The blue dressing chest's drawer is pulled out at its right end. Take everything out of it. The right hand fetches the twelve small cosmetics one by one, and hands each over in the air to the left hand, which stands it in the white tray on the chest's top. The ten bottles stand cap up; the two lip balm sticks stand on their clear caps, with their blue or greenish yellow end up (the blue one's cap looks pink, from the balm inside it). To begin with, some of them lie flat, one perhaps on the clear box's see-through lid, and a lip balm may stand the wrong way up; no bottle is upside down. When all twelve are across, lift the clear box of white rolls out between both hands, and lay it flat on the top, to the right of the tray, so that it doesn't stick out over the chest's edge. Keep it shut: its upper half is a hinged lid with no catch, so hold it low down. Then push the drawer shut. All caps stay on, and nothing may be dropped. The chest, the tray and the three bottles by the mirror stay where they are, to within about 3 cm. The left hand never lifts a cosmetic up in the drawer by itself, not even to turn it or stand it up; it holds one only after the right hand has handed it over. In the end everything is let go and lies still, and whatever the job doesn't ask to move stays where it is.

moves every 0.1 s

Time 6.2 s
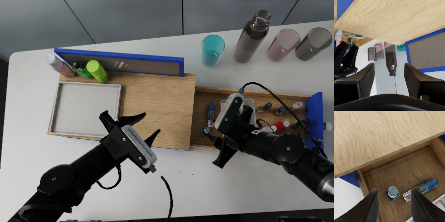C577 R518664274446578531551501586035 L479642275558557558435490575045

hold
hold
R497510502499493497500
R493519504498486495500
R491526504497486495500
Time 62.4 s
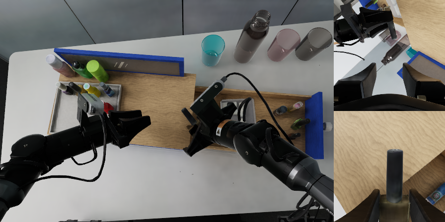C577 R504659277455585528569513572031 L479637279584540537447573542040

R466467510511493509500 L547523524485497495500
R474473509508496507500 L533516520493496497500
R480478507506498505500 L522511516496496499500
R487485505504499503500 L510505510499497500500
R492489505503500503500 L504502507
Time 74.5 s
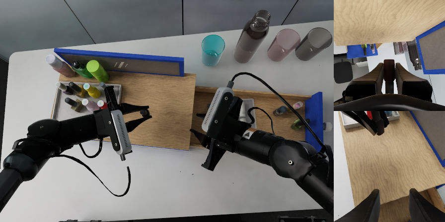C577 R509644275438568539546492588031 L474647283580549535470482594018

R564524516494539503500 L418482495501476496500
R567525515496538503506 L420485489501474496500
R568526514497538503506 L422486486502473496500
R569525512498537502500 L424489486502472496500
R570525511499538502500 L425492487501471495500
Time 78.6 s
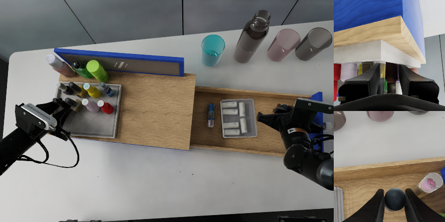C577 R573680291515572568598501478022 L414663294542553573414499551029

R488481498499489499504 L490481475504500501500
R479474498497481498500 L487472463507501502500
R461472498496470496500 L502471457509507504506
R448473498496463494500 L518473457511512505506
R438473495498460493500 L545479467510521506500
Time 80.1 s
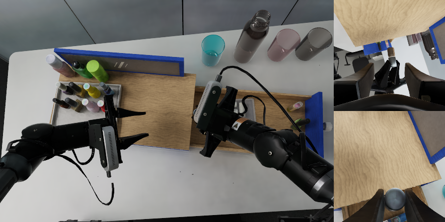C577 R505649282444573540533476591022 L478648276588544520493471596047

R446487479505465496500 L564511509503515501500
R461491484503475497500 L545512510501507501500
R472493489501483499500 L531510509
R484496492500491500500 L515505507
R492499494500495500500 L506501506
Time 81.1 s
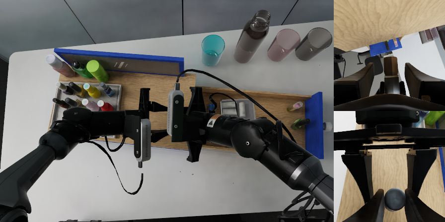C577 R492646277437573526506471596022 L494652278589544511503470595047

R498499497 L500499502
R499499498
hold
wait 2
L501501500500499501500
L502503500500499502500
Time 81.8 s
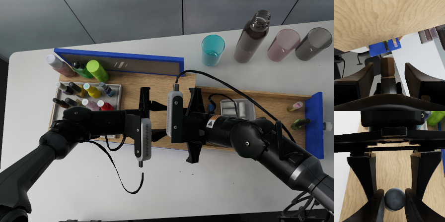C577 R491646276437573525505472596022 L494652279589545512503470595047

L503503500500499502486
L502501499500499502486
L501500500500499501475
L501499500500499500481
L501498499500500500491
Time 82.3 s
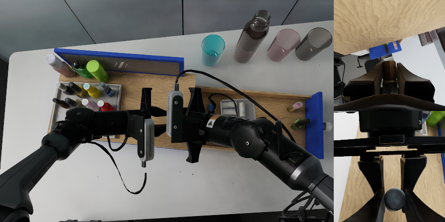C577 R491646277437573525505471596022 L495654279587547512503469595021

L501498499500500500494
R500500499500500500518 L501498500500500500494
R500500499500500500518 L500498499499500500494
R505496498500500500511 L497497499499499500504
R509491496500501501500 L494496499499498499500
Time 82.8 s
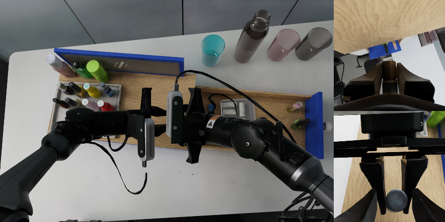C577 R491645276436573525505471596038 L495653279587547513502470595021

R525491495497509503500 L487496499499496500500
R540496495495517505500 L482496497497494500500
R556508499492527506495 L472495497496490500500
R564516504491533507495 L466495497495487500500
R568523507492537508500 L458496496493484500500
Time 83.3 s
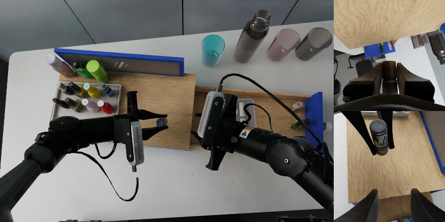C577 R509645274439571536532480593035 L486650277586547521491474596021

R570525508492538507500 L454497496492482499500
R571525507494539507500 L452499494492481499500
R572524507494540506500 L451501493492480499500
R572522506495541505494 L452504493491480499500
R572520505496540505494 L452505494491479498500
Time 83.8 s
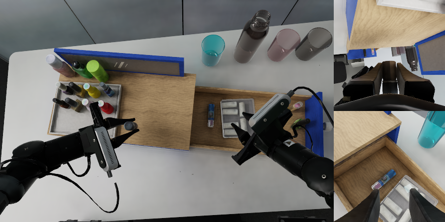C577 R536654278459571558577493564031 L467649275578549540463484592021

R572517503497541505500 L453507496491479498500
R572515502497542505500 L454509496491480497500
R571514500497542505500 L459510502492481497500
R570513498497542505500 L464511507492483497500
R568514494496543505500 L475512512494488498500
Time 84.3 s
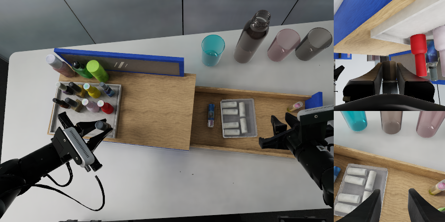C577 R563658280490571570599502512029 L449652276566551555439495579021

R567516491495543504500 L484514515495491498500
R559519490493539503500 L492514513497494499500
R551524490492535501500 L496511510498497499500
R534523493492525501500 L499507505
R523518498494517500500 L500504502
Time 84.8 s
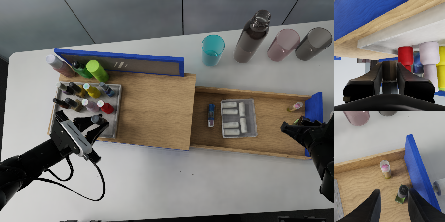C577 R582665278519577561594505465029 L446656280563552558433499574021

R513511500497509499500 L500503500
R509506500498505499500 L501502500
R506503500499503499500 L501502500
R506502500 L500502500
R505503500
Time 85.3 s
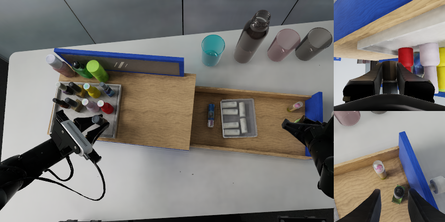C577 R583667278521578559592505460029 L446656280563552557433499574021

R505503499
R504502500
R503500500
R502500500
hold
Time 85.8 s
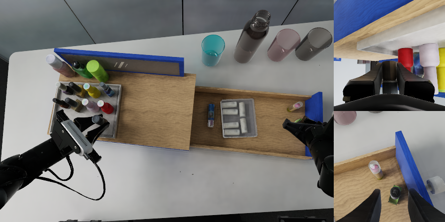C577 R585667278523578558591503459029 L446656280563552557433499574021

hold
hold
hold
R503500500500499499500 L501506500
R506500499501498499500 L501513500499500501500
R506501499501494499500 L500516500
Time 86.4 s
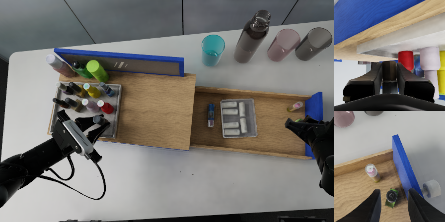C577 R587667279524577559592502460029 L446658280564552557434499575021

R503503498501490501500 L500517499499499501500
R497511501498488502500 L501514498
R492517505496488503500 L501511497
R493519505494492502500 L501508497
R495517505495496502500 L501506497
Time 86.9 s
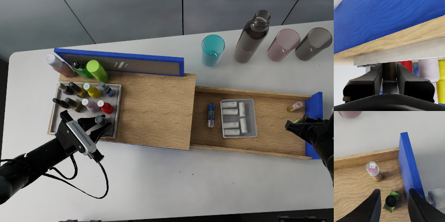C577 R587671281516579559596502472029 L446662281563553557434498575021

R497514505496499501500 L501504497
R498514504496500501500 L501503497
R499509502 L501503497
R499504501 L501503497
L501503497
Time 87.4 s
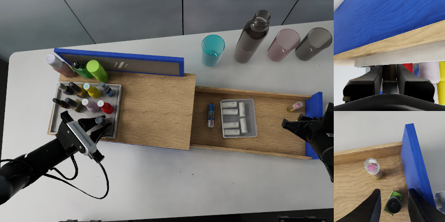C577 R586676282515582555596501472029 L446663280563553557433499575021

L501502498
R499500501501500500480 L501501499499500501516
R499500501501500500480 L500501499499500501516
R499499500500500500491 L500501499499500501509
R500499499500500500495 L499499499
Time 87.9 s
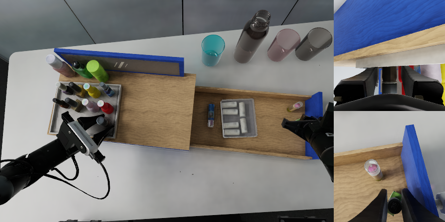C577 R586676282515582556596501472015 L446663280563554557433499574036

R499495498501499500495 L497496498
R497491497502497501495 L495493496
R488482498503488501505 L487486491502499500500
R480476498503480501500 L480481487504499500500
R465475497501469499500 L476475479508498500500
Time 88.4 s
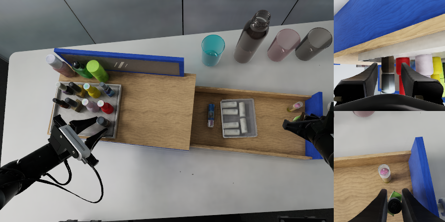C577 R583670282507579560599503484015 L441659277561553559432497573036

R455476496500463497500 L475471474511499500500
R446478496500459495500 L485469477514502501500
R441479497501458493500 L497468483517506503500
R438480495502458493500 L517468492517514504500
R438480493503458493500 L531467498516520504500
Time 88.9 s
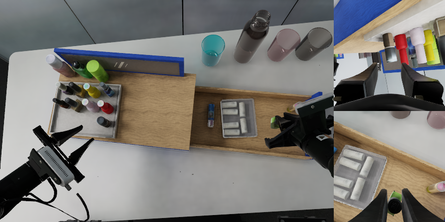C577 R561662280479580557592497539015 L439647270563544564437481575036

R438479492503459492500 L544473501514525504500
R438479491504459492500 L550479502513528504500
R438479491504460492500 L552491499512530504507
R439479490505460492500 L552501497510531504507
R439480490505460491500 L552509498509530504500
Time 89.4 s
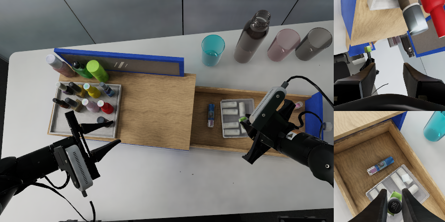C577 R535653277458579544556485582015 L460643270582540541472466590042

R440481489505460491500 L553511501508530503500
R441482488505461490500 L556509505507527502500
R442483487506461490500 L559507509505524501500
R445484486507461490500 L561506510503519501500
R448485486508461489500 L562507511502514501500
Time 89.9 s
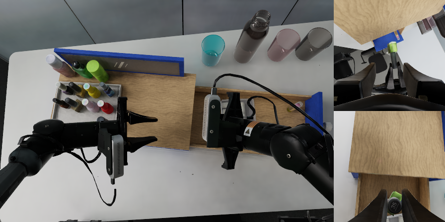C577 R511646273448582525502472596015 L485647272591541511508459591042

R458488488508464490500 L554509509501508501500
R466491490507467490500 L547510507500504500500
R477494492505476492500 L532508506
R484495494503484494500 L522506506
R492497496502492497500 L512502506
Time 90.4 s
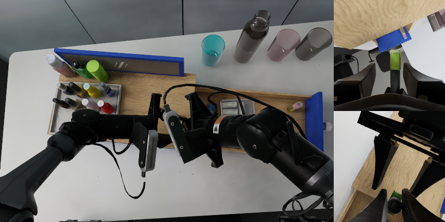C577 R499642270449585514465465587015 L500652273591542504514460591042

R497499497501496498500 L506500506
R499499497 L503498505
R499499497 L501498505
R500499497 L501498505
R500499498 L501498505
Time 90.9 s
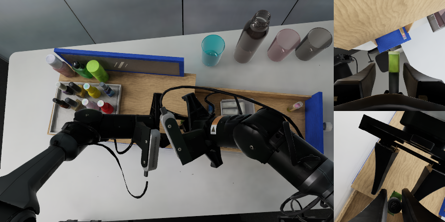C577 R498642270450586514463465586015 L501652274591542505514460590042

R500499498 L501499504
L501499503
hold
hold
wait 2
L504501499499501500500
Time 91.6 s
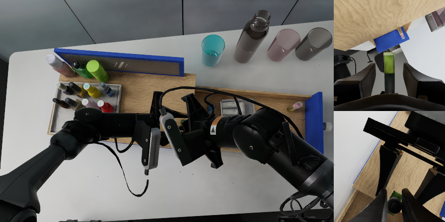C577 R498642270450586513462465586015 L501651275591541506513459590042

L508502499500502500500
L508502499500502500486
L506502499499502500486
L503501499499501500475
L501500499499500500481
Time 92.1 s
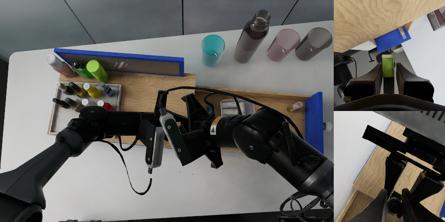C577 R498642270450586513462465586015 L503652275591541504515459590018

L501500498499500500491
L501500498499500500495
R500500500499500500522 L500500498499500500495
R500499500499500500522 L500500498499500500495
R504495498499501500513 L500500499499500500505
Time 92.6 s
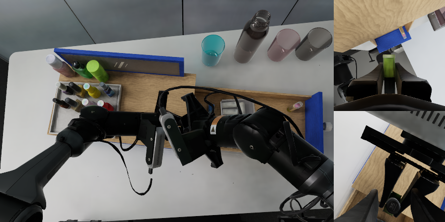C577 R498642270450586513462465586036 L504652275591541504515459590016

R508491498498503500500
R518487499495512500500 L496498501
R528485502492520499500 L493496503500498500500
R542491509489530498500 L487491507500496499500
R551497513487535497500 L481487510500495499500
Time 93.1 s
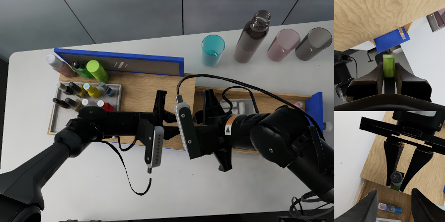C577 R507637271455588516482473595036 L502651276591541506513460591016

R558504516486539497500 L466478516500490498500
R562511515486540497500 L454471520499486497500
R563516512486540497500 L443466519498483496500
R563519510487540497500 L437464518498481496500
R561521509487540498500 L433467512498480496500
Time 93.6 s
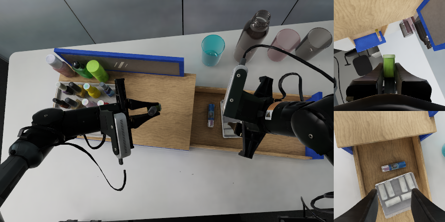C577 R530640278469593522535490593036 L481640284588538527488462592016

R560523509488540498500 L431470508497479496500
R558526508488540499500 L430475501497478496500
R556528508488540499500 L430479496496477496500
R554533508488541499500 L431488490495476496500
R552537509489541499500 L432495487494475496500
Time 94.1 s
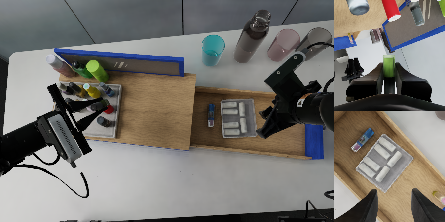C577 R553649283483596521580501560036 L451631285575536555454468583016

R551540509489541499500 L439510484492475495500
R550540510490541499500 L444521482490475494500
R550541509491541499500 L463537486486480491500
R549541509491541499500 L478546491483484489500
R546534509492537499500 L495548500485490491500
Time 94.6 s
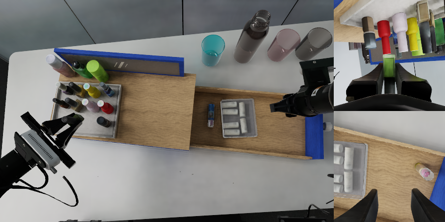C577 R572664288495599513600504507036 L434643279561540569428490569016

R542528510493534499500 L503546506488494494500
R532518511497524498500 L506533508493498498500
R523513509498516498500 L506523506497500499500
R513508506499508499500 L504512503
R508505504500504499500 L502505501
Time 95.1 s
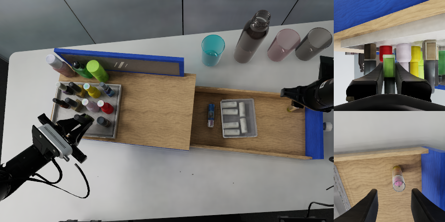C577 R581669292500600509598502480036 L435655281560543567426500567016

R506503501
R505503501
R504503501
R504503500
R504503500
R503502500
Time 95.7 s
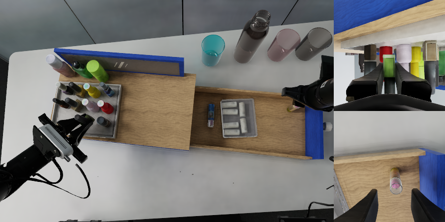C577 R582670292501600509598501479036 L435655281561543567426499567016

R501502500
hold
hold
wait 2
R500510501499494500500 L501505501
R501519502499487500500 L501510501
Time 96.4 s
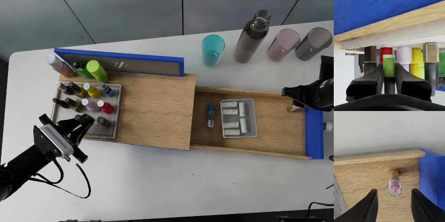C577 R582672293501600509598501481036 L435656281560543567426500567016

R501527503499487501500 L502513501500500501500
R501530501500490501500 L502512501
R499523499500495501500 L501509501
R498515499 L500507501
R498507499 L500504500
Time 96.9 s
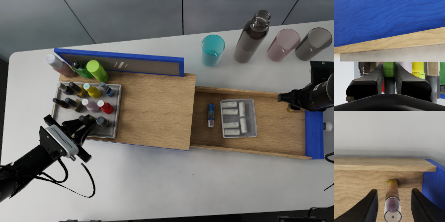C577 R583680294500600509600501491036 L436660282560544567426499567016

R498503498 L500502500
R498502497
R498502497
R498502497499500501474 L500501499499500500515
R498501497499500501474 L500501499499500500515
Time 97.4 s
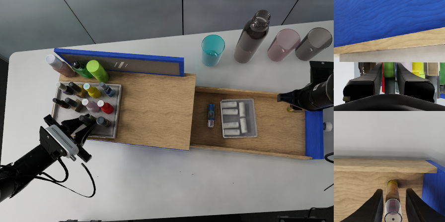C577 R583681294500600509600501491020 L436660282560543567426499567025

R498501497499500501487 L500501499499500500509
R499501498499500501495
R498497496499500501495 L497497496
R498494494499500501495 L493493492
R493487490499499504505 L483483482500499500500
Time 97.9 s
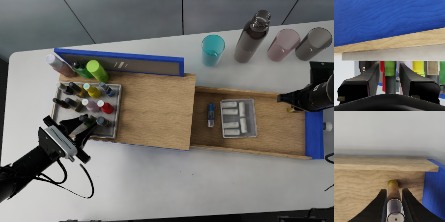C577 R583680293498600509600502491016 L434659280560544567426500567030

R488479488499497507500 L475474474
R477473488500495513500 L481471467499491494500
R467471489501493518500 L490472463497484489500
R456469491502492521500 L510475474494479479506
R450466493504491523500 L524477486493478472506
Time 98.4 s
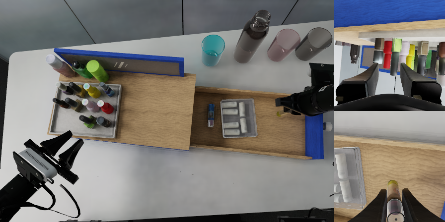C577 R571671288477597508597523498016 L431650268552539575415514551034

R447463495505491523500 L532479496492480466500
R445462496506490522500 L534480501491482464500
R444462496507489522500 L534480504490487463500
R443462496507488522500 L533480504489490463500
R442462494508488522500 L533480506488492463500
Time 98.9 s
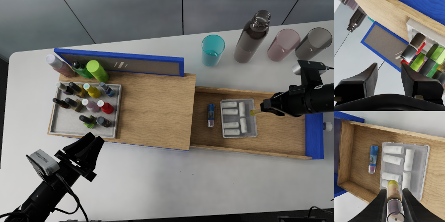C577 R550658287447584510585552512016 L446644268553526581427562528036

R442462493508488522500 L534479506487494464500
R443462492509489522500 L533478507488495465506
R443462491509489522500 L532479507488495466506
R444461490509490523500 L531480506487494468500
R445460490509491523500 L530482507486494468500
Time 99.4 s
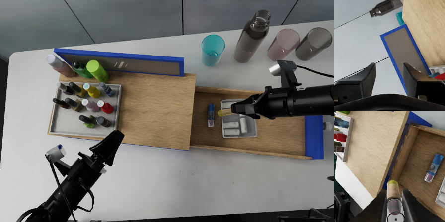C577 R528646284423564509563572527016 L462638269558514580464593510041

R446459489510492524500 L532482507484494468500
R448458489510493524500 L535483507482495467500
R450459490510495523500 L541483508480497466500
R453459491510496523500 L545482510478499465500
R459464493509498519500 L547484514480500469500
